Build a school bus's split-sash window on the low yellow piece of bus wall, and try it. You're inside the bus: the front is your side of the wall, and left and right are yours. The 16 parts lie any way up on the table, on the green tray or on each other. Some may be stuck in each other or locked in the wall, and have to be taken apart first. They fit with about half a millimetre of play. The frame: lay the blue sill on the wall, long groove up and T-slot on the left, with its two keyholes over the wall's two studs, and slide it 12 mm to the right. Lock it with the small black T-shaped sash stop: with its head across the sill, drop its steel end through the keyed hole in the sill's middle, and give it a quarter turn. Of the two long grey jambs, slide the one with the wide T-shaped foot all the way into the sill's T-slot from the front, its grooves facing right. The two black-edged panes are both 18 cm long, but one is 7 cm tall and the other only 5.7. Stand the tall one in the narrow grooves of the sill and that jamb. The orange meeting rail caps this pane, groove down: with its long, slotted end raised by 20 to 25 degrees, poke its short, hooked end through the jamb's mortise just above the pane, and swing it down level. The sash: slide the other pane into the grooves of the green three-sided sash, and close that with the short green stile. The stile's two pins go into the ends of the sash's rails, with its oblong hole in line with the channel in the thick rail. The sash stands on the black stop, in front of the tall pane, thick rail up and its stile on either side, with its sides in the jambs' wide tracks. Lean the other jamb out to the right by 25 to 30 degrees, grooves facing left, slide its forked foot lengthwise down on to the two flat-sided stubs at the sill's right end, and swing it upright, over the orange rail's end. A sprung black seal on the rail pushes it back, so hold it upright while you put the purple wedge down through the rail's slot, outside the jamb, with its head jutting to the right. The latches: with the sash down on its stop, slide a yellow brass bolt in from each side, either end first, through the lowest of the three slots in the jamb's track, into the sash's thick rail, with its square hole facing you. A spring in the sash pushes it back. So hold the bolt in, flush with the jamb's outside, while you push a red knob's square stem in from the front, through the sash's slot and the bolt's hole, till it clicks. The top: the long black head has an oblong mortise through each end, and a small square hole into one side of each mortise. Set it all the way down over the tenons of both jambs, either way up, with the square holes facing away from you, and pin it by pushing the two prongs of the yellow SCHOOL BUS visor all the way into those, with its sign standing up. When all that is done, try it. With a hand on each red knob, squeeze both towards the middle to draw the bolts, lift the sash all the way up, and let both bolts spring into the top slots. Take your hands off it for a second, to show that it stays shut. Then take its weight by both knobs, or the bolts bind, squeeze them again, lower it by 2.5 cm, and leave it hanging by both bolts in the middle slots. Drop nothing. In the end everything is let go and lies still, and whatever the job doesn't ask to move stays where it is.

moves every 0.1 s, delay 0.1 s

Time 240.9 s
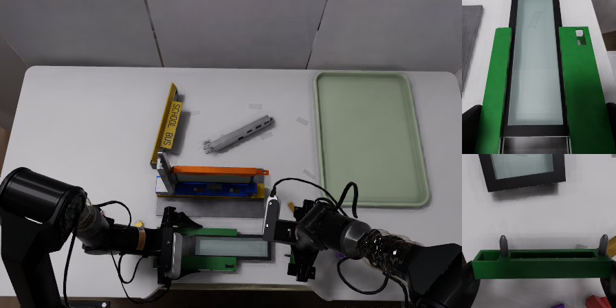C568 R542724283500600501512499599092 L486730283579561499496503400093

R491509497500493500490
R492508498500495501490
R493507498501496501490
R493506498501496501490
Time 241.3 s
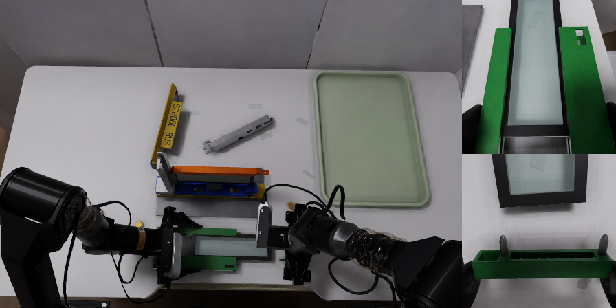C568 R539727282500600501506499600092 L486730283579561499496503400093

R493506497500497500490
R494506497500497500490
R496504499
R496501501
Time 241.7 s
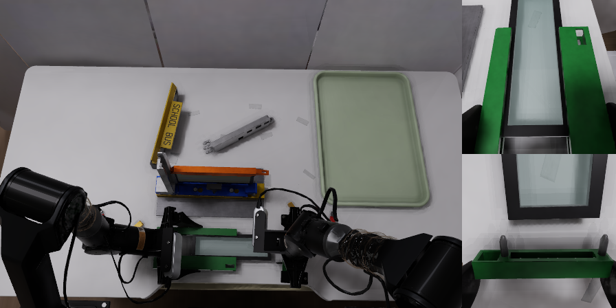C568 R538730281500600500503500600092 L486730283579561499496503400093

R498500501
hold
R498499501
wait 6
R496499501
R493499501
R493499501
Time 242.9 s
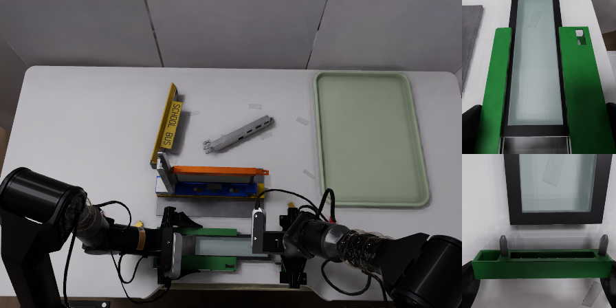C568 R537730281499600501502499600092 L486730283579561499496503400093

R493499502
R493499501
R494499501
R494499501
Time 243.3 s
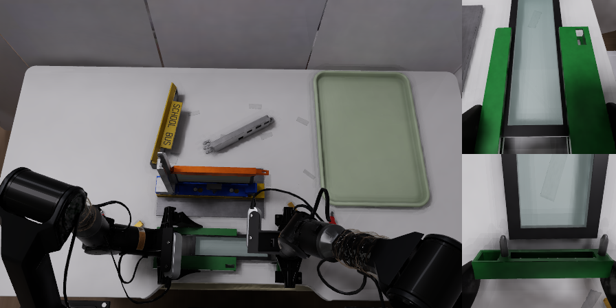C568 R534730281499600502502498600092 L486730283579561499496503400093

R493499501
R495499500
R498499500
hold
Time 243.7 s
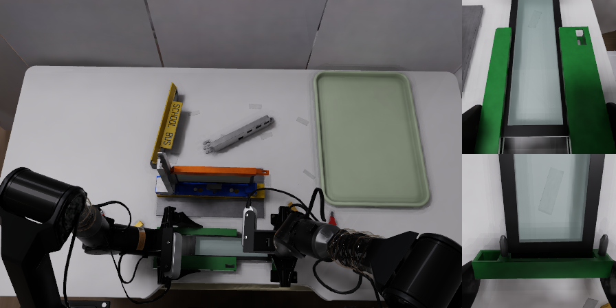C568 R532730282498600502502498600092 L486730283579561499496503400093

hold
hold
hold
hold
hold
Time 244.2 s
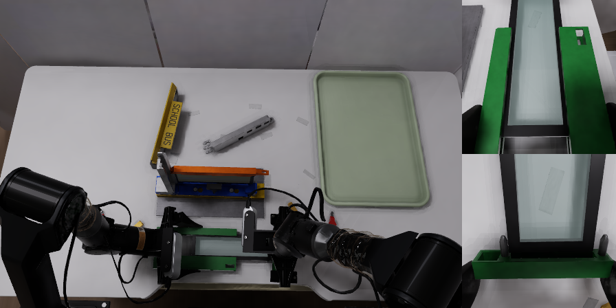C568 R533730282499600501502499600092 L486730283579561499496503400093

hold
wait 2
R498500500
R497500500500499499490
R496500500
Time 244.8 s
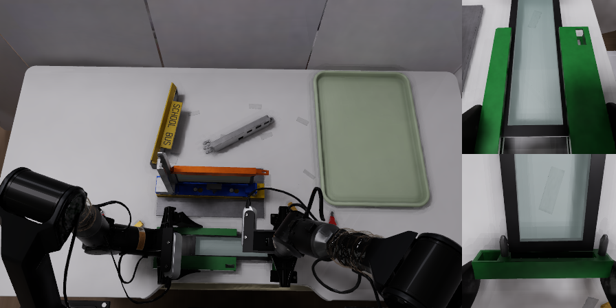C568 R532730282499600501502499600092 L486730283579561499496503400093

R495500499
R495500499
R495500499
R492500500
